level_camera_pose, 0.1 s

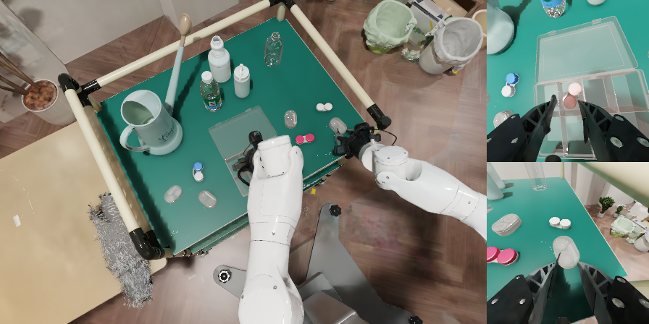R 322 924 379, -21 71 68, 96 0 30, 38. L 11 885 258, -24 94 25, 93 15 33, 38. Camera 940, -1 96 28, 100 1 0
R580731345479571568596500530038 L503721315476594525593515533038

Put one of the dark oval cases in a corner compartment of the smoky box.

R580730345479570568595500530000 L503720314476594525593515533038
